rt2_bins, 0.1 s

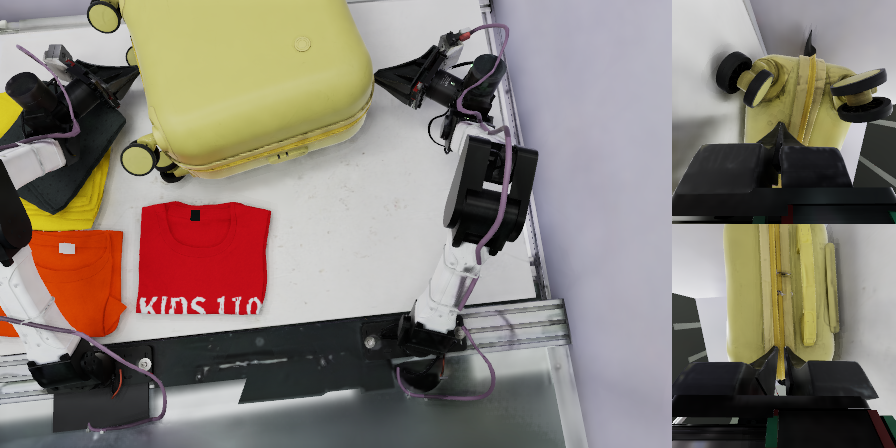R 499 -291 123, 62 79 -6, -5 -4 -100, 8. L 584 204 85, 73 -67 -13, 18 -1 98, 0. Camera 66 -159 885, 20 -2 -98, -10 -100 0

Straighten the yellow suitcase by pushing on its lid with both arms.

0 128 128 128 128 128 129 233 129 128 129 128 127 128 255
